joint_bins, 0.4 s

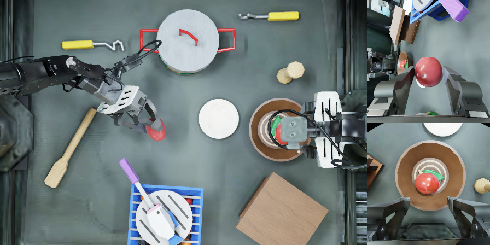R joints -3 -37 59 2 56 -4, 2 -282 92, -1 20 -98, 100 1 0, 64. L joints 25 5 44 -90 46 17, 7 64 103, -48 -71 -52, -5 61 -79, 49. Camera -2 -3 844, 3 -1 -100, 0 -100 1

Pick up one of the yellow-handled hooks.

110 117 102 132 164 112 152 116 135 111 144 112 78 43
